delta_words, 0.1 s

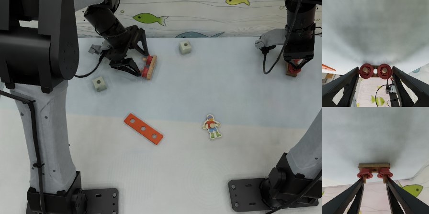R 410 532 389, 45 88 -12, 26 0 96, 50. L -44 548 377, 53 83 -20, 28 5 96, 74. Camera 574, 3 92 40, 100 -3 0

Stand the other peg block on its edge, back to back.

R left 1 up 2 tipaway 0 close 8 L right 0 tipaway 0 close 1
